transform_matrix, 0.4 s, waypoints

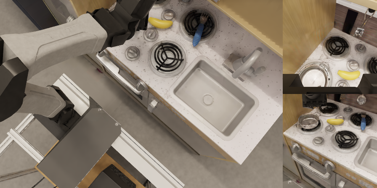R 361 24 196, 66 39 -64, 53 -85 3, 37. Camera 96 -237 884, 14 13 -98, 67 -74 0
matrix: 0.532 0.530 0.660 0.361 0.361 -0.847 0.390 0.024 0.766 0.031 -0.642 0.196; gripper: 0.037

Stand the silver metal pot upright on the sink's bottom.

matrix: 0.572 0.559 0.600 0.348 0.375 -0.829 0.415 0.024 0.730 -0.013 -0.683 0.162; gripper: 0.038
